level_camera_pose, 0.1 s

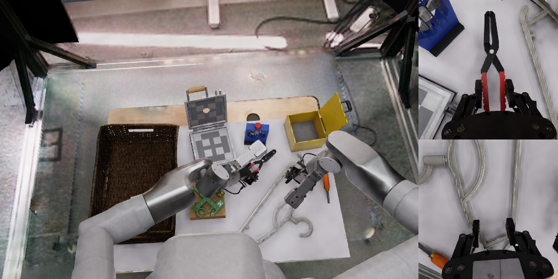R 252 1171 364, -25 97 -2, -78 -19 59, 36. L 114 1169 413, 50 76 40, 63 0 -78, 30. Camera 1238, -2 91 41, 100 2 0
R563793341475597498422481559036 L529792353550576540563500422030

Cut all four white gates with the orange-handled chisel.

R568793342478598497415483550036 L536796356550576540562500422020
